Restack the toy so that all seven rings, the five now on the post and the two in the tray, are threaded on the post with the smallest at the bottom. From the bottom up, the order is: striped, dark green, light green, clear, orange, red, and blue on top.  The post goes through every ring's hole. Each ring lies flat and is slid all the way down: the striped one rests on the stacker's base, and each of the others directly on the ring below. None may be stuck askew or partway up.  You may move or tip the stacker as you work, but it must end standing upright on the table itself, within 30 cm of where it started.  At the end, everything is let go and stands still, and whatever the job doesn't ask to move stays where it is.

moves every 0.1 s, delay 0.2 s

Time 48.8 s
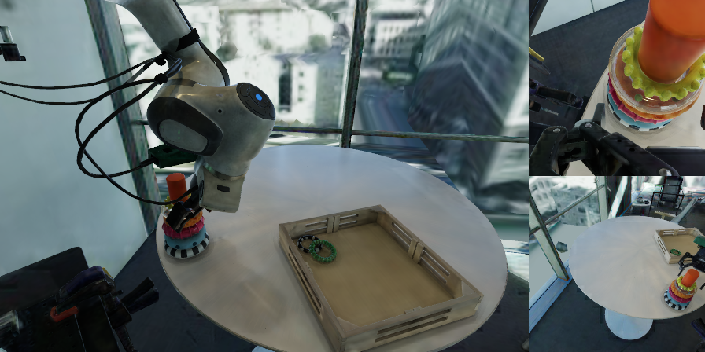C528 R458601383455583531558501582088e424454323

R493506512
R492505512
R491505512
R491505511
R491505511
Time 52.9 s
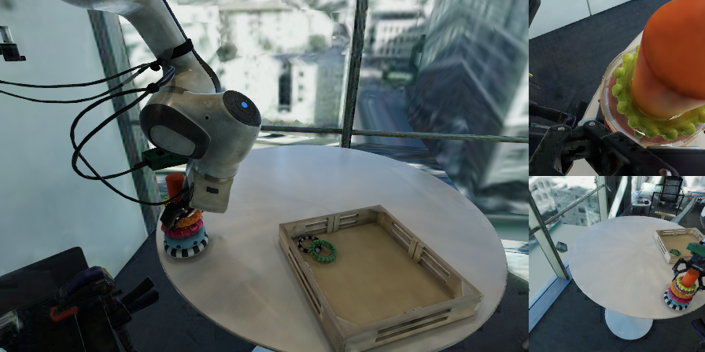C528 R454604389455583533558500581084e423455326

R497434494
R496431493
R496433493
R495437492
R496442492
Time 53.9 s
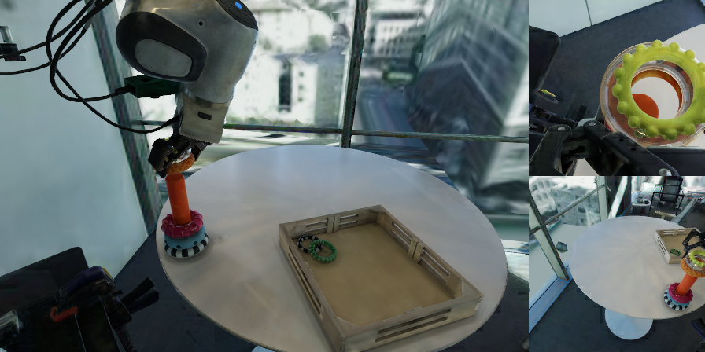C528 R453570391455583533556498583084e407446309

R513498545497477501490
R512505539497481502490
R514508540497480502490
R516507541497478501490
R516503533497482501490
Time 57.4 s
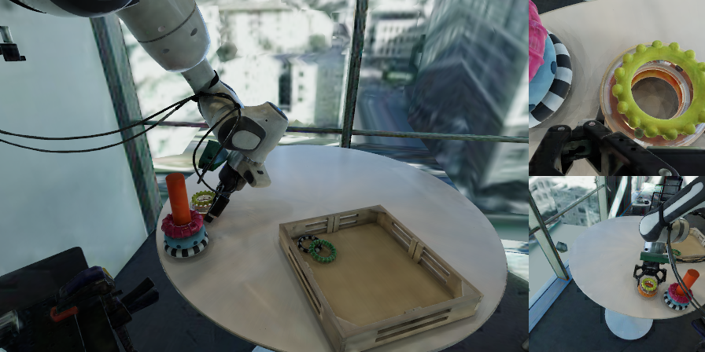C528 R460623421444583500501501600084e441486353

R505499507
R504499506
R502499503
hold
hold
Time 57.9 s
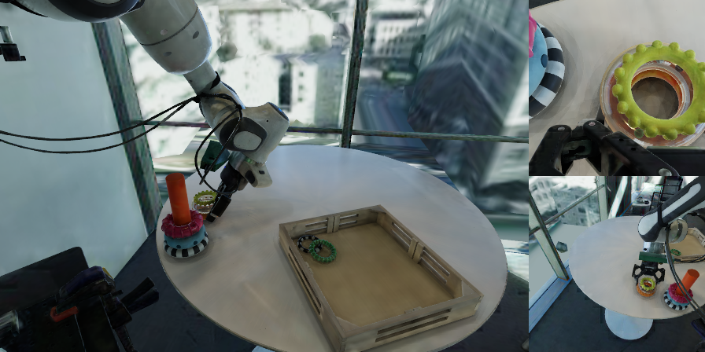C528 R461624423444583501501500600084e441487353

hold
hold
hold
hold
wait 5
R500500500500500500514
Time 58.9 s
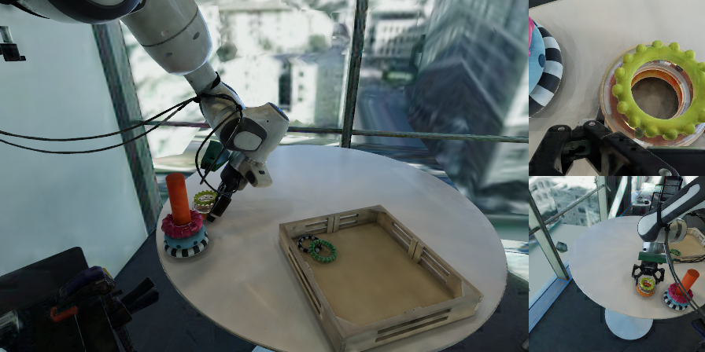C528 R461624423444583500501500600084e441487354

R500500500500500500505
R500500500500500500505
hold
hold
hold
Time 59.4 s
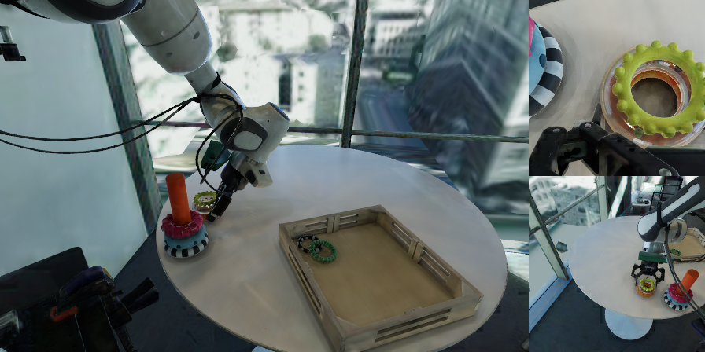C528 R461624423444583500501500600088e441487354

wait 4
R504496500
R509491500
R513487500
R515484499
R511487499
R506491498
R503494498
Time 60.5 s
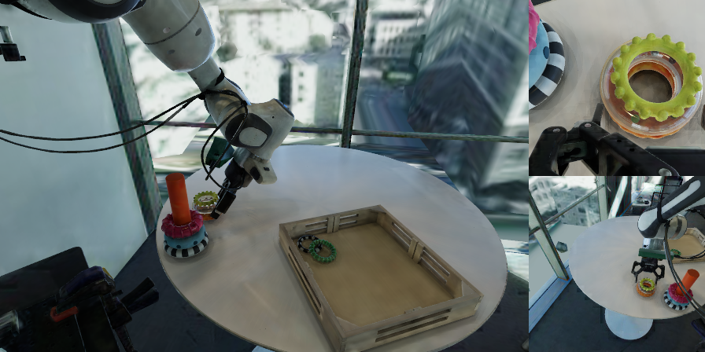C528 R464621423444583501501500600088e441487353

R501496497
R501496497
R501496497
R501496497
R501496497
R501497497
R499499498
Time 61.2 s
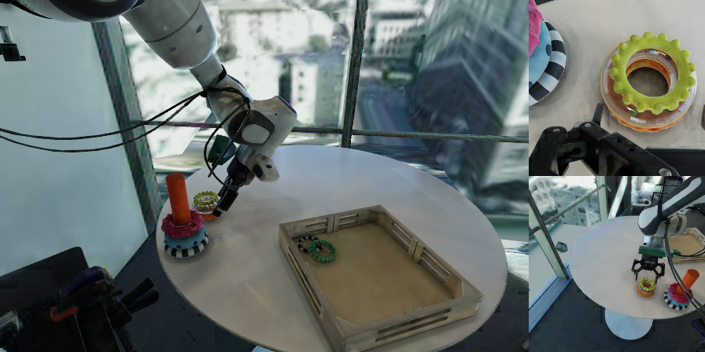C528 R465620423444583501501500600088e442487353

R498500499
R497501499
R497501499
R498501499
hold
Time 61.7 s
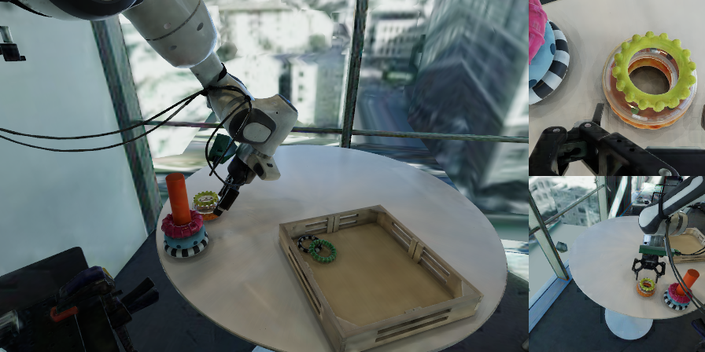C528 R466619423444583500501500600088e442487353

hold
hold
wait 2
R504489500
R507478500
R509468492504498499500
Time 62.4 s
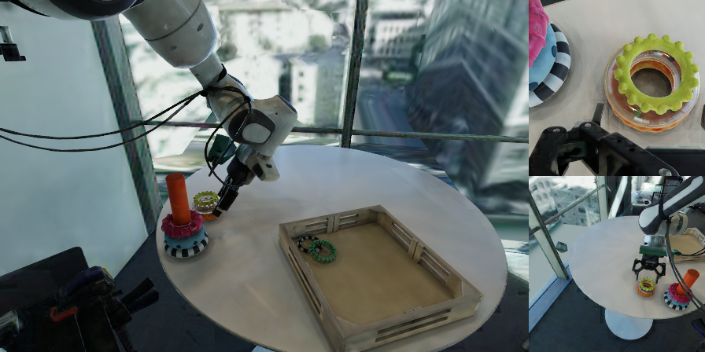C528 R465619422444583500501500600088e442486352

R508461484507496499500
R505466472513493498500
R501473464518490497500
R498481460521488496500
R495485459523488496500
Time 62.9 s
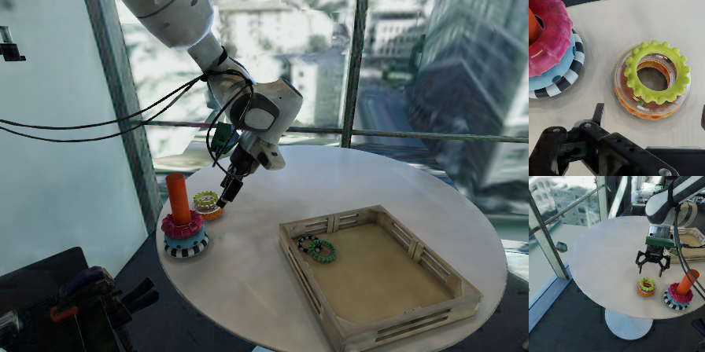C528 R469609419446584504497493600088e441479347

R494487460524488495460
R494486461525489495460
R495486461525489494460
R497485461525489494460
R498485462525489493470
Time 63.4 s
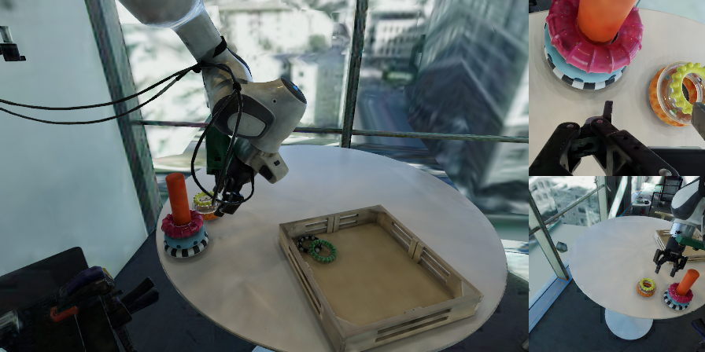C528 R469604404448583518482468593069e438467334

R499484463525489493480
R500484464525489493490
R501484465525489492500
R500485468524489493500
R499485473523490494500
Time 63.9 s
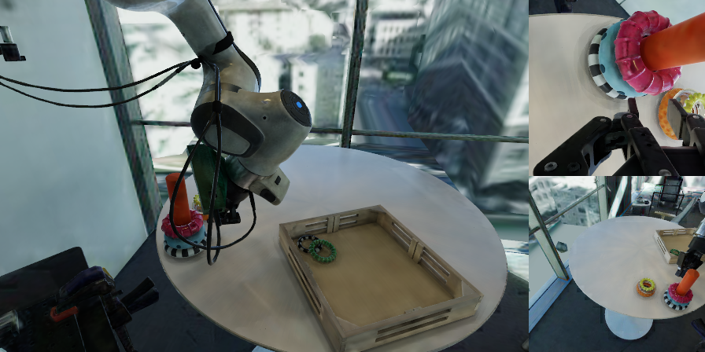C528 R468600388448578534467445577033e435459322

R500486481519492495500
R499489487519492495500
R498491492519492495500
R499493497516494496500
R499497502511497498500
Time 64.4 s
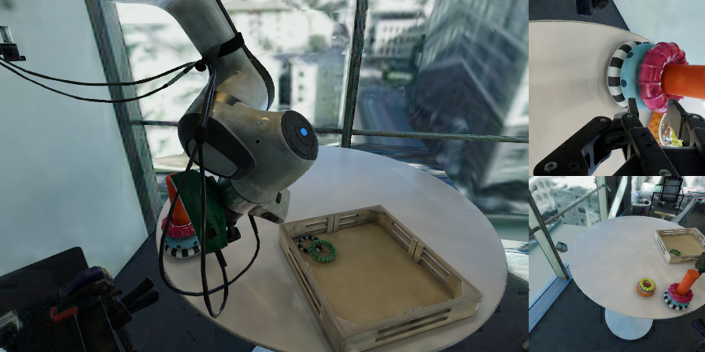C528 R467598376448572545455432558033e434456315

R499499506507499498500
R499500510506500499500
R499502511505500499500
R500503511504500498500
R501504510504501498500
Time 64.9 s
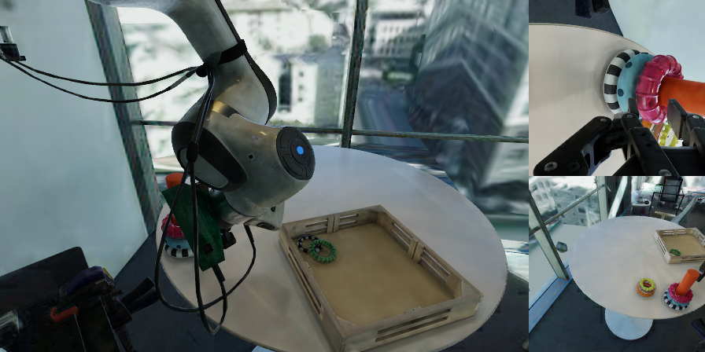C528 R464598375446569549452428550033e434456314

R504504509504501498500
R506504508503501497500
R508503508503501497500
R509503508503501497500
R509503508503501497500
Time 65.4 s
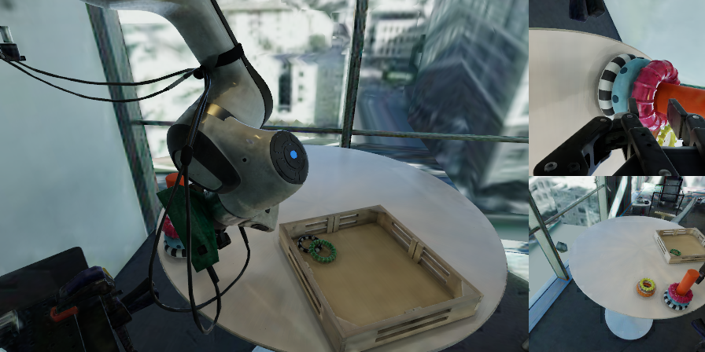C528 R461598376446568549453427549033e434456314

R509503508503501497500
R508503507502500498500
R506503505
R505502504
R505502503
R504501501
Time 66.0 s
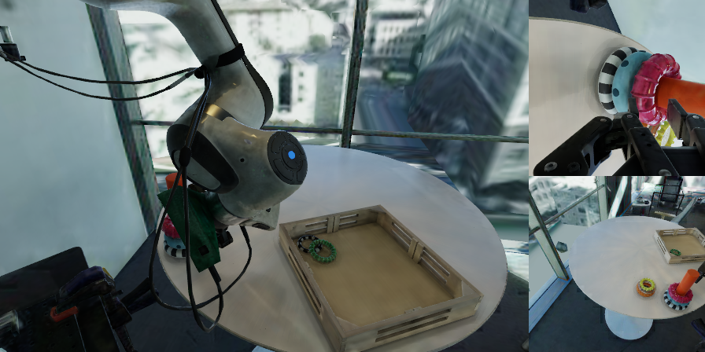C528 R462599377448568551451427548033e434456314

R503501500
hold
hold
hold
R499498500
